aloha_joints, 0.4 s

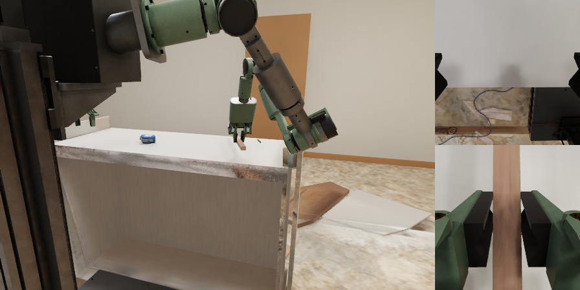R joints 116 -66 -87 -120 39 109 13, 441 -323 76, 46 19 -87, 38 -93 0, 18. L joints 50 82 -89 -109 -32 143 -37, 406 446 89, 0 -3 -100, 2 -100 3, 75. Camera -641 -582 335, 92 30 -25, 31 -95 0
[0.869, 1.433, -1.560, -1.895, -0.550, 2.489, -0.638, 1.00, 2.018, -1.160, -1.512, -2.099, 0.689, 1.902, 0.225, 0.24]

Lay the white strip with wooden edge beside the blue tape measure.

[0.865, 1.435, -1.557, -1.889, -0.549, 2.486, -0.640, 1.00, 2.100, -1.244, -1.609, -2.093, 0.606, 1.945, 0.267, 0.00]
